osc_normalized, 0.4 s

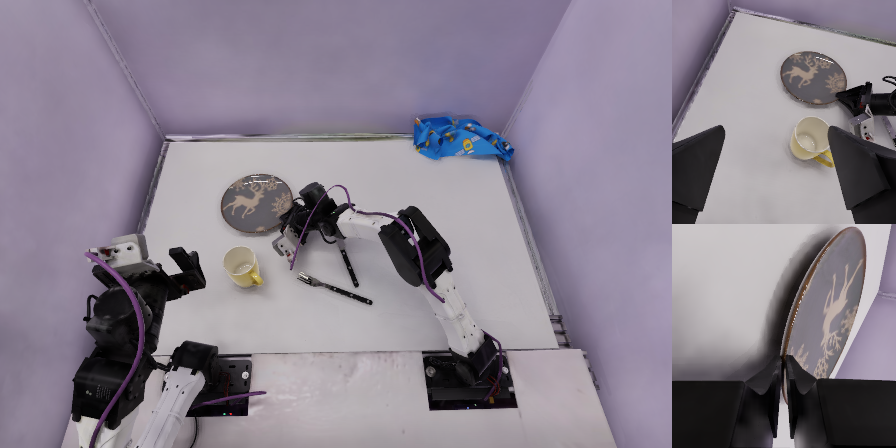R 423 151 22, 16 80 -58, 31 52 80, 5. L 164 326 292, 97 13 -21, 16 -98 13, 91. Camera -152 15 936, 52 -2 -85, -2 -100 1

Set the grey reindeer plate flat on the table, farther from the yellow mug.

[0.002, -0.018, 0.269, 0.116, -0.059, -0.026, 1.00, 0.000, 0.000, 0.000, 0.000, 0.000, 0.000, -0.99]
